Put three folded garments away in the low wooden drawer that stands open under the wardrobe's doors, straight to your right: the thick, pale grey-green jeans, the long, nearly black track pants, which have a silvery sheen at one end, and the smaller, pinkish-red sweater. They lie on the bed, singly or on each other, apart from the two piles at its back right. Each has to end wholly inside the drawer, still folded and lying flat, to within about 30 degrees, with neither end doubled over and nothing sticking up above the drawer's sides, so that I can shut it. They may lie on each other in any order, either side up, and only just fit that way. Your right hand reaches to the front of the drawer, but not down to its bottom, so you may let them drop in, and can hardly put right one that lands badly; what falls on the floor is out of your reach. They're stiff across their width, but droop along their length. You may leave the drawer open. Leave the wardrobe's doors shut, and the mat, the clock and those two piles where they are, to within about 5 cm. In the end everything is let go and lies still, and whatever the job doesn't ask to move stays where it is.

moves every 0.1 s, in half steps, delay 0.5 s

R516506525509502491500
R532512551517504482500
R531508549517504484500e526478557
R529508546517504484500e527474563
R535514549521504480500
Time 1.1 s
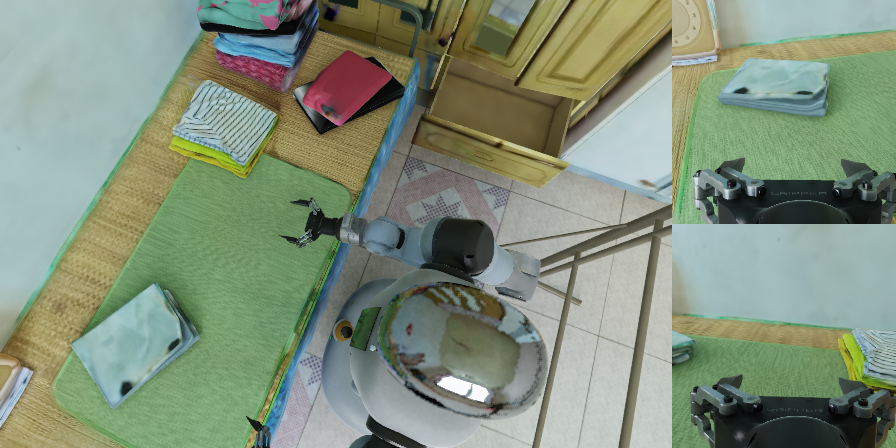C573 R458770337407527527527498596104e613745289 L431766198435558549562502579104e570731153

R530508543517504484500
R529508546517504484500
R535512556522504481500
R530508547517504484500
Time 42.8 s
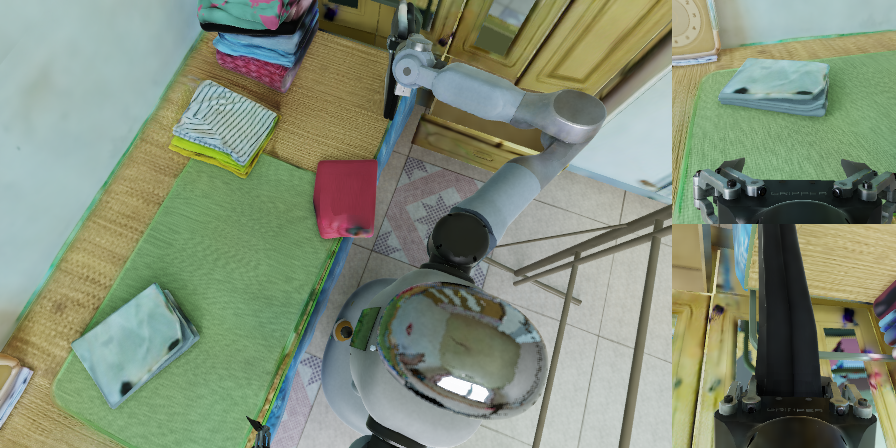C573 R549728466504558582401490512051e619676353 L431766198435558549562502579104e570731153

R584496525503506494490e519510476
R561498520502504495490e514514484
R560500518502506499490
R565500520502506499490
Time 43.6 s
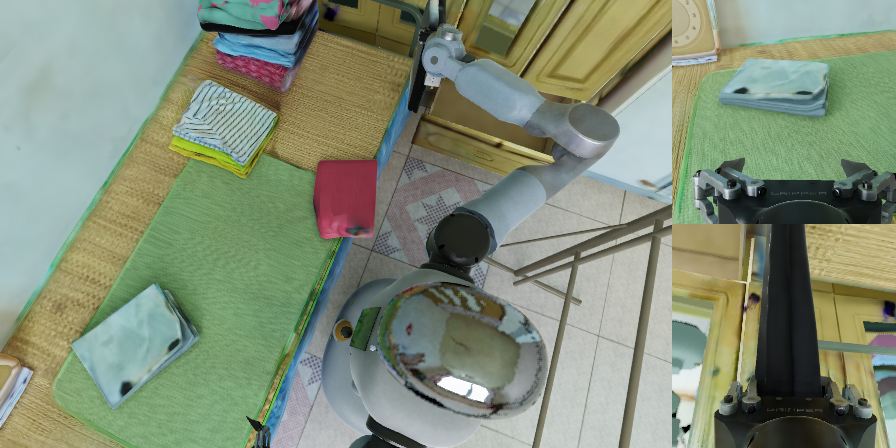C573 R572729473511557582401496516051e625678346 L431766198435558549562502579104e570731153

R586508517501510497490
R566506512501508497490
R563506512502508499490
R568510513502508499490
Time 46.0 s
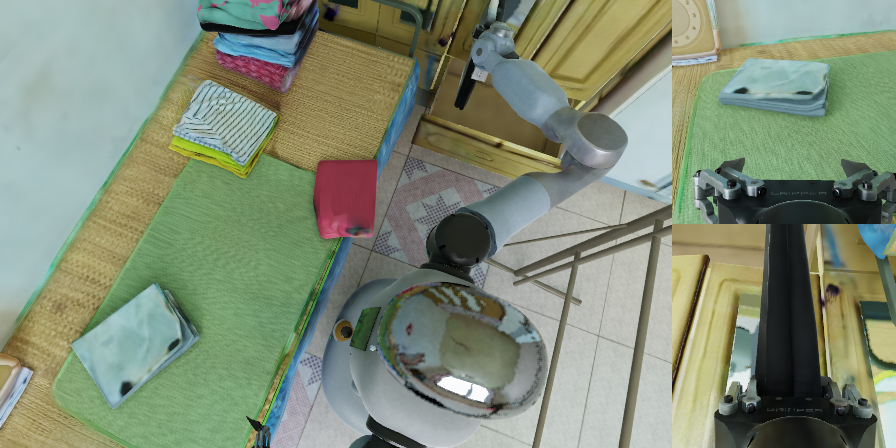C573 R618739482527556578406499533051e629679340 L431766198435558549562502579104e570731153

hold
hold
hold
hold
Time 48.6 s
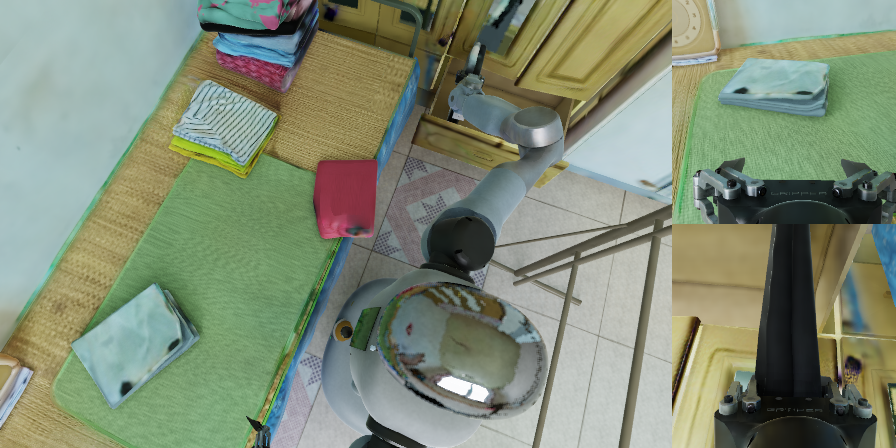C573 R622794485531556577406504534051e612697357 L431766198435558549562502579104e570731153

R551536468494502494490
R550534471494500494490
R552532470495502496490
R554534469495502496490
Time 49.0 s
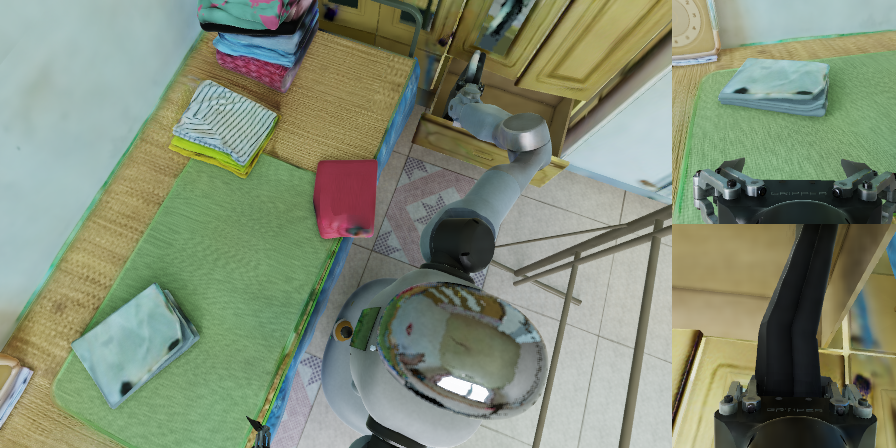C573 R628803482533555577406508534051e610703357 L431766198435558549562502579104e570731153

R553536472496502493490
R550532471496502493490
R551534473495502496490
R553538472497502495490
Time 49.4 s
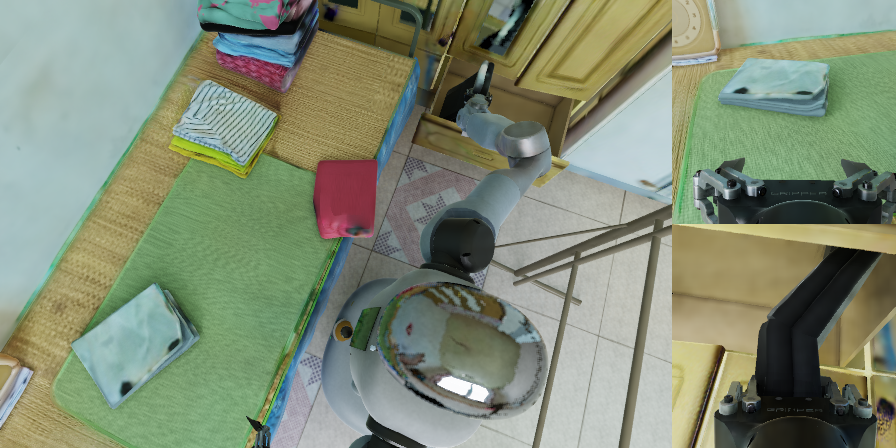C573 R638810476535556575407512535051e612707354 L431766198435558549562502579104e570731153

R549536474497504495490
R549536474497504495490
R549536476497502495490
R545534474495502496490
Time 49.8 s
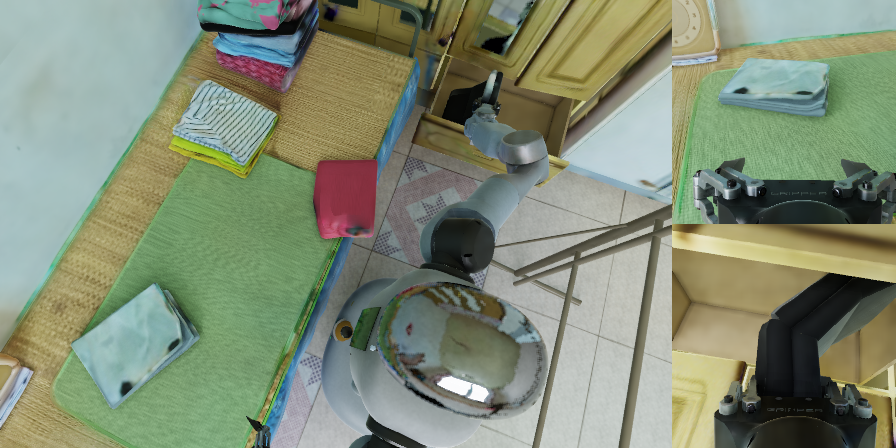C573 R646816472537556574407516534051e612712352 L431766198435558549562502579104e570731153

R530514484498502496534
R514496501501502497534
R504498503499500498530
R502502499497500499511
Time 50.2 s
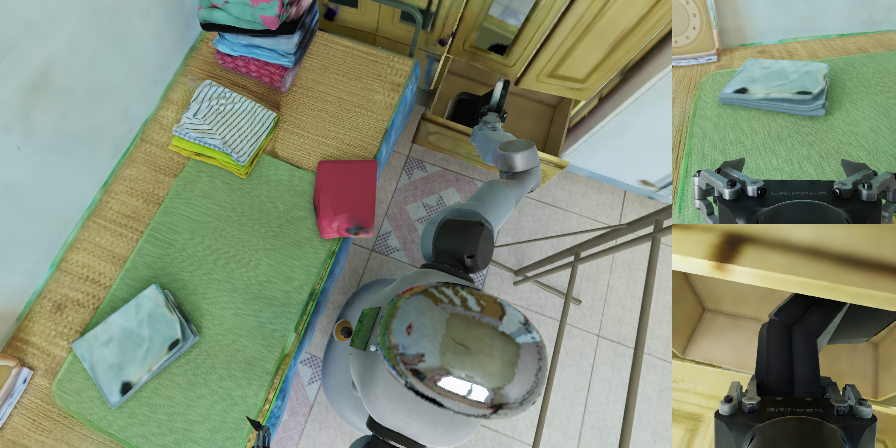C573 R655824467540556573408519535051e610718349 L431766198435558549562502579104e570731153

R503502496
hold
hold
hold
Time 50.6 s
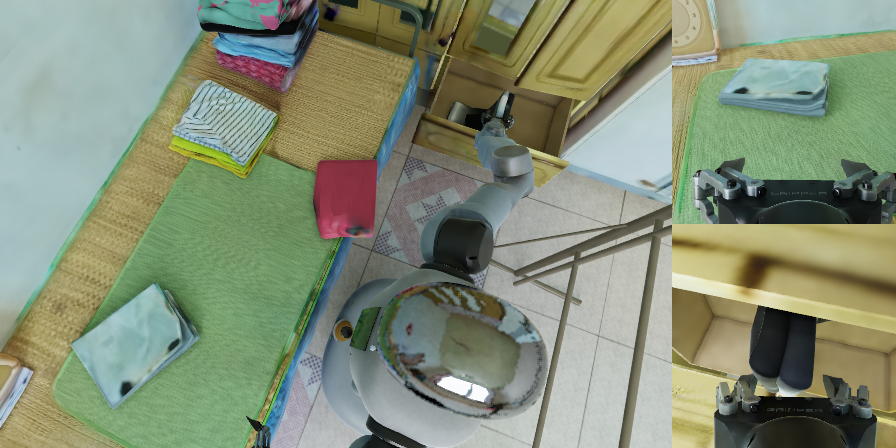C573 R659825465541555572409521536082e609722348 L431766198435558549562502579104e570731153

R503488489
R504476478
R500470475
R493472474
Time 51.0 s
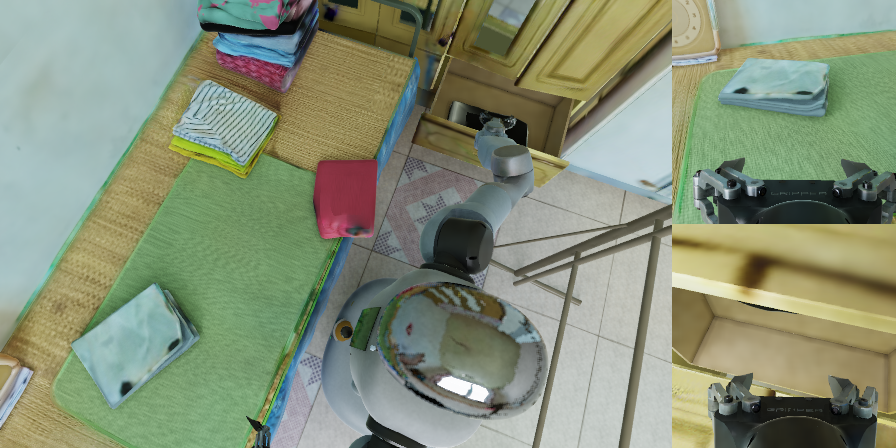C573 R659825465541556572409521536083e609720348 L431766198435558549562502579104e570731153

R488464470
R487454466
R476440459
R470428453
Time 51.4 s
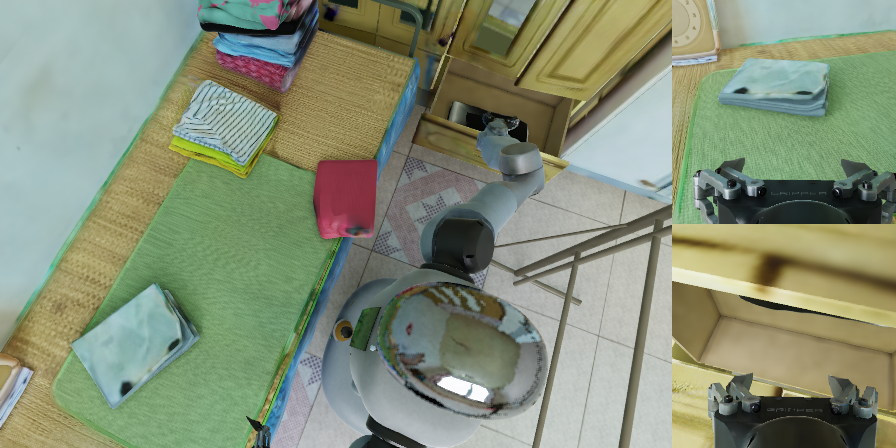C573 R660821461542556572410522537083e614714348 L431766198435558549562502579104e570731153

R465426448e521384500
R466424445e518392491
R475456466
R489488488
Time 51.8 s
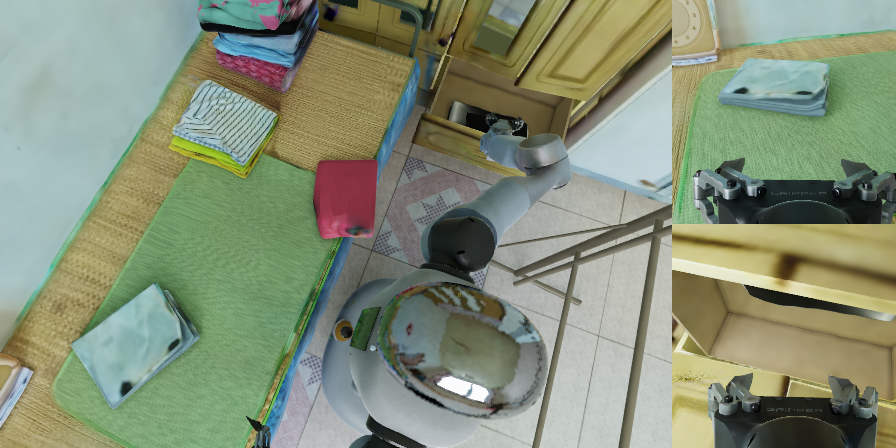C573 R659811455543555572410522537083e621699346 L431766198435558549562502579104e570731153

hold
hold
hold
R474488489502496508500
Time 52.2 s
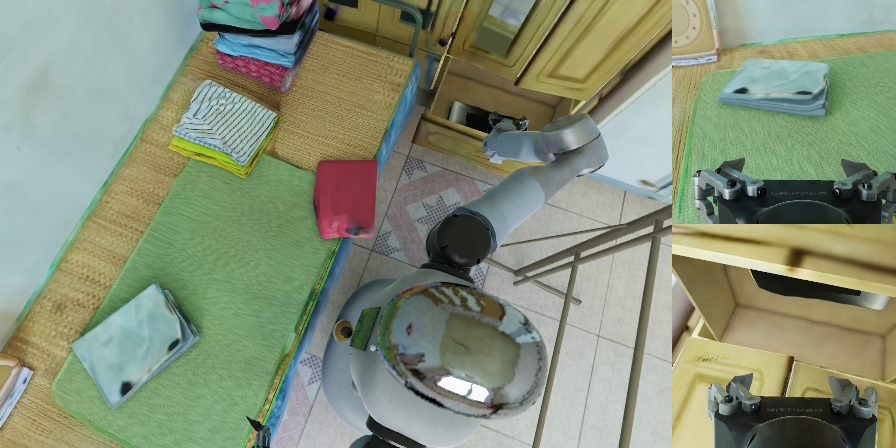C573 R654798446542556572409522536083e625681346 L431766198435558549562502579104e570731153

R447480476503492514500
R435478467502490517500
R451486476502492512500e529492453
R454486477502494512506e533500444
R442482472502494517506
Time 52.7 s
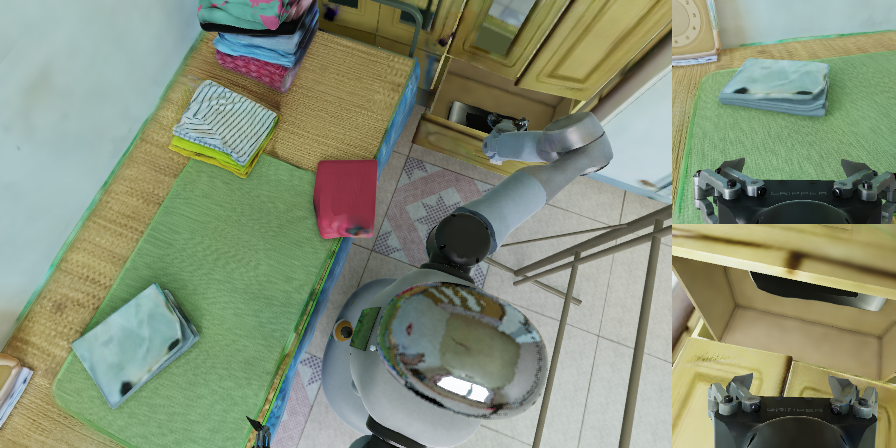C573 R652797445540556572408520535083e626678344 L431766198435558549562502579104e570731153

R426478472501490520500
R453484480501492511500e522500452
R456484478501494511500e523508445
R443480474502494517500
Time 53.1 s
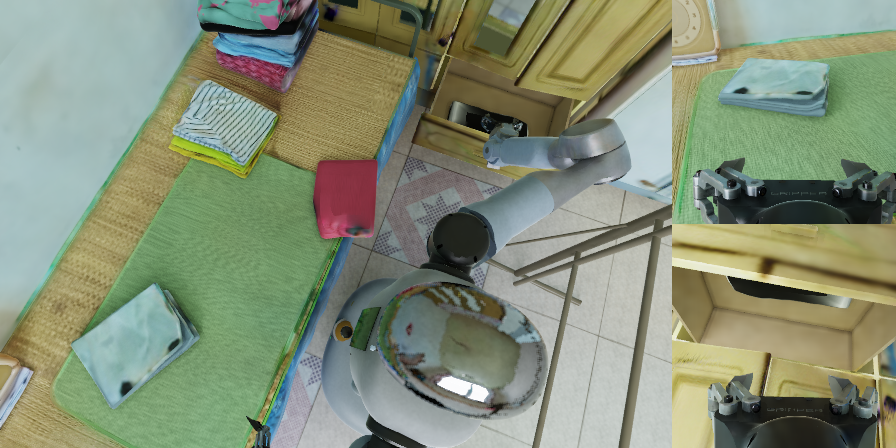C573 R643794439531558575405511530084e631674336 L431766198435558549562502579104e570731153

R426476472503490519500
R450484479502492512500
R454484477502492512505e515510451
R445478473501492515505e516512441
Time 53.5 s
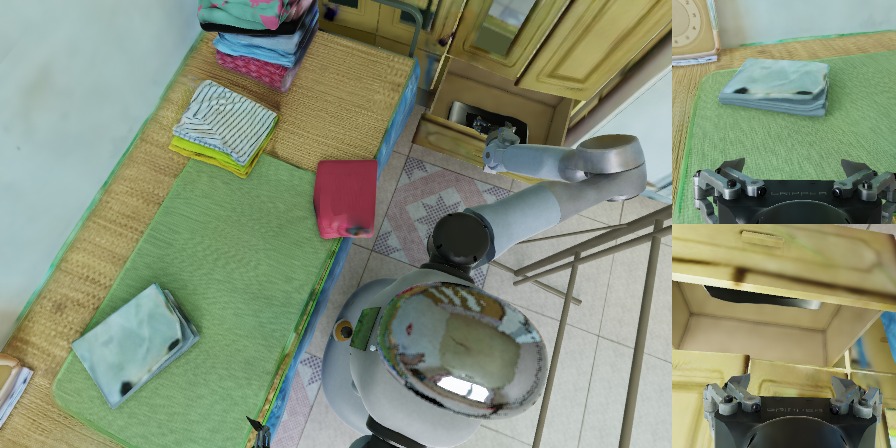C573 R633790434521560577403501525088e635673326 L431766198435558549562502579104e570731153

R432476471503492519500
R446482484502492512500
R452486478502494512500
R445480470501492515500e508506455
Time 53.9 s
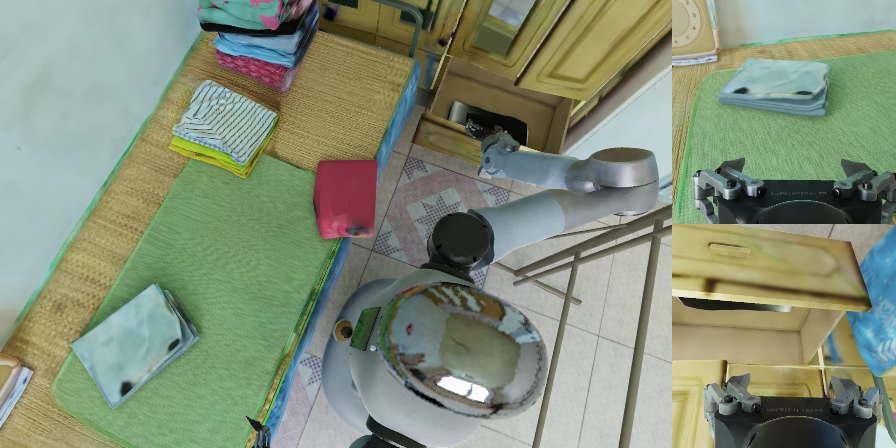C573 R622786430510560579402491519090e638672318 L431766198435558549562502579104e570731153

R435480462501490518500e509508445
R454484477502494512500
R453486475501494515506
R444486467501494518506
